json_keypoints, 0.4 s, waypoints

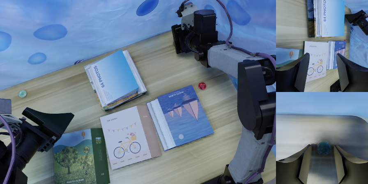R 512 -314 19, 76 0 -65, 0 -100 0, 45. L 335 144 177, 65 -56 -50, 1 -66 75, 54. Camera 149 -2 762, 30 -11 -95, -38 -93 -1
{"right": {"points": [420.7, -314.5, 97.1, 511.5, -281.9, 18.7, 511.8, -346.6, 18.8]}, "left": {"points": [256.5, 211.8, 237.1, 335.5, 120.0, 204.2, 334.5, 168.4, 148.9]}}

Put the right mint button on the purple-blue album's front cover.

{"right": {"points": [410.1, -314.5, 77.0, 501.5, -290.7, -0.8, 501.0, -338.3, -1.3]}, "left": {"points": [256.5, 211.8, 237.1, 335.5, 119.6, 204.6, 334.5, 168.7, 148.6]}}
